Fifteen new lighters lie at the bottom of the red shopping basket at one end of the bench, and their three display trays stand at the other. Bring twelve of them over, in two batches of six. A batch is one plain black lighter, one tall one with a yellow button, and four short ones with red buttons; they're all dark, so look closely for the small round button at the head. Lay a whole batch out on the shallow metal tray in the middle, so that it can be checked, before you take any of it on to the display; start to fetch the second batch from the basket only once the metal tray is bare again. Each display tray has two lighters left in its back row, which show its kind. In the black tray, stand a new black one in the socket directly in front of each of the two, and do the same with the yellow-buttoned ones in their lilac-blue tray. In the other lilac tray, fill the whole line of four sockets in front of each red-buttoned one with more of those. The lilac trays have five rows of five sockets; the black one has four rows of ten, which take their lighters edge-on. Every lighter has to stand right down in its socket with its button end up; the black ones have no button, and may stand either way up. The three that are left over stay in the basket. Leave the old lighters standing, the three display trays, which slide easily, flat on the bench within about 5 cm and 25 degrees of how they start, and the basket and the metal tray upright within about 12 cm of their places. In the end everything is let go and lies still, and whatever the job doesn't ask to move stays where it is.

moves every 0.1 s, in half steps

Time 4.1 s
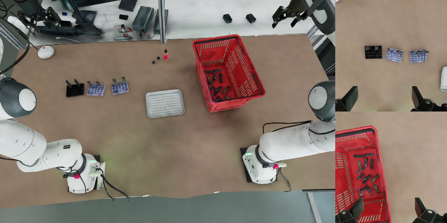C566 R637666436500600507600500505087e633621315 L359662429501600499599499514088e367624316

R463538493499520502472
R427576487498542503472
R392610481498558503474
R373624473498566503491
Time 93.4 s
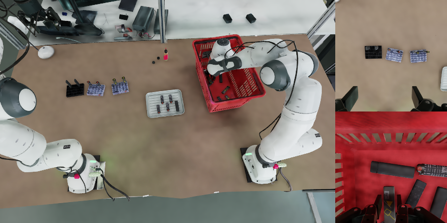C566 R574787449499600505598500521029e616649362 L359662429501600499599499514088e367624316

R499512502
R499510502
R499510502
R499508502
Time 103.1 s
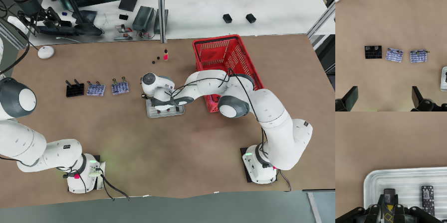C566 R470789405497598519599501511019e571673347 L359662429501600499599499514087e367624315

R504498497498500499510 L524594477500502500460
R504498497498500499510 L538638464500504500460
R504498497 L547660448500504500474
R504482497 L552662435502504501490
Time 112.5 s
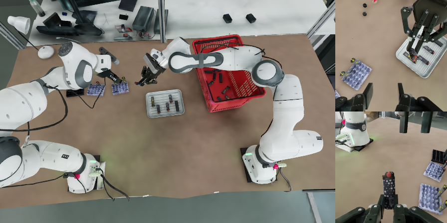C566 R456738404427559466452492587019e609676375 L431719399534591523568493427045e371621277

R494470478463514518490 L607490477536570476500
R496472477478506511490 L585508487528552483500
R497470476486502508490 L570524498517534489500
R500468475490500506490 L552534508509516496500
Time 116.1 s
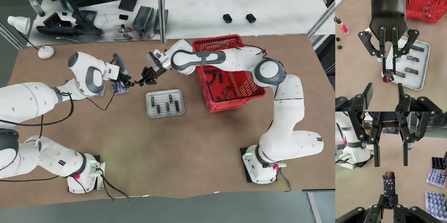C566 R456735401422550462456500590019e612678377 L448723398549584524544500410045e369620285

L519520503
L521524507
L521526512
L521528516
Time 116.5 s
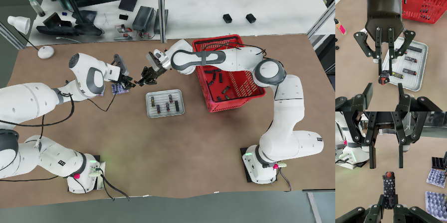C566 R456735401422550462456500590019e612678377 L449723396550583523543499410045e369620286

L522532519502500501500
L522534522
L518530521
L515526522
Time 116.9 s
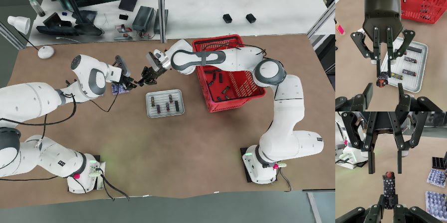C566 R456735401422550462456500590019e612678377 L450725396550583523543499410045e370620287

L513520521
L513518521
L513516521
L513516521
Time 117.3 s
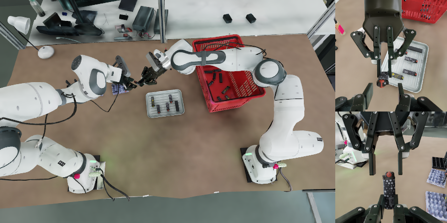C566 R456735401422550462456500590019e612678377 L451726397550583523543499410045e371620288

L513516518
L512512516
L508508511
L503502506
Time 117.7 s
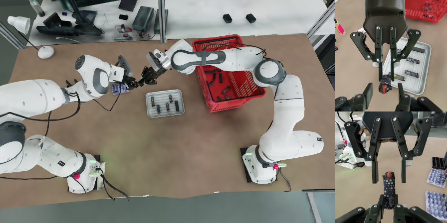C566 R456735401422550462456500590019e612678377 L452728399550584523543500410045e373620291

hold
L497494496
L496494495
L496494495
L496494495
L496494495
L496494495
L496494495
L496494495
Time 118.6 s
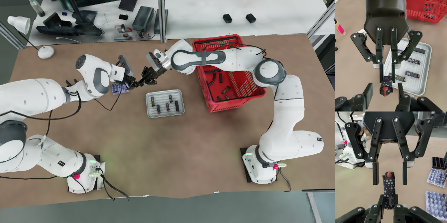C566 R456735401422550462456501590019e612678377 L453728399550584523543500410045e373620292

R501498498 L497496496501500498460
L499498497500500500460
R501496498 L497502496500500500460
R501496498 L497504496500500500473
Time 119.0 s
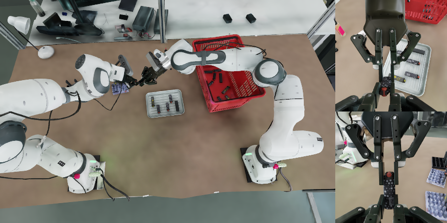C566 R456735402422550462456501590019e612678377 L453728399550583524543500410020e373620292

R500496496 L497504498499500502481
R500498496 L497504498499500502481
R500498496500498500514 L497504498499500502481
R500498496500498500514 L497504498
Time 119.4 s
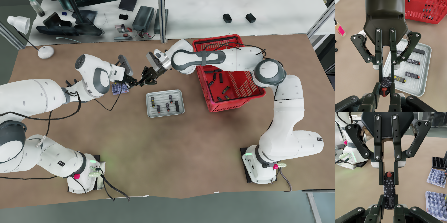C566 R456735401422550462456501590023e612678377 L453728399550583524543500410020e373620292

R516488504500498500514 L445516508492486502490
R532478513500500500506 L394528519485472506490
R557514520523490492500 L349538529478458506490
R581556520545480484500 L330540530475454509490
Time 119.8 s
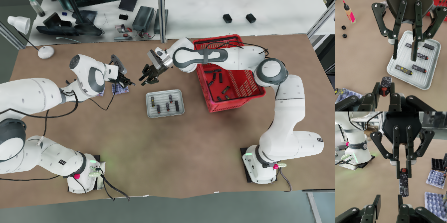C566 R459733403423550461455499589033e614677377 L439732403546585525555495417020e372620292

R597594515566468475500 L328540526473454508490
R605614512576462469500 L333538524470454509490
R610618513578456466500 L335540525470454509490
R612614516578452463500 L339542527470454509490
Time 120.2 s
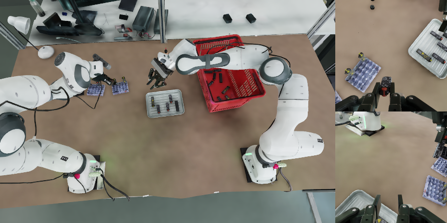C566 R470748404435568467438478575033e616673376 L413738408537590524574487434020e370620292

R614610522575448459500 L338546532470452509490
R613606528573444458500 L339552534469452510490
R605598529569440458500 L338558541469452510490
R600590530567438457500 L339560548467454509490
